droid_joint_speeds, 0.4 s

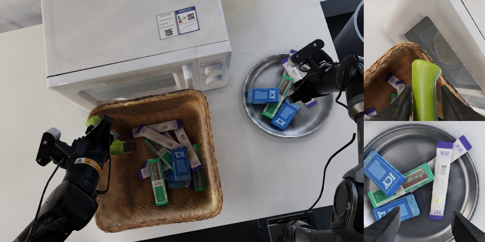R joints -22 103 -71 12 52 -47, 368 -389 119, 24 8 -97, 34 -94 1, 59. L joints -43 80 -66 37 55 -114, 309 116 256, 67 -3 -74, 57 -62 54, 31. Camera 158 -104 889, 22 6 -97, -16 -98 -10

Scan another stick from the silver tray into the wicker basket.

[-0.01, 0.02, -0.01, 0.00, 0.00, -0.01, 0.40, 0.00, 0.00, 0.00, 0.00, 0.00, 0.00, 1.00]
